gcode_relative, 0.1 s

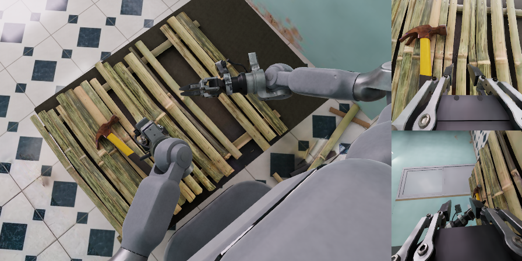R 451 -155 192, 53 85 -5, 2 -7 -100, 48. L 456 3 61, 57 3 -82, 5 -100 0, 35. Camera 140 43 1157, 19 -15 -97, -62 -78 0

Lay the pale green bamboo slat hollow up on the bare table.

T1 G91 G1 X-0.7 Y-2.2 Z0.9 A0.7 B0.1 C0.0 S47.6
T2 G91 G1 X-0.1 Y-0.7 Z-2.7 A0.0 B0.0 C0.0 S35.8
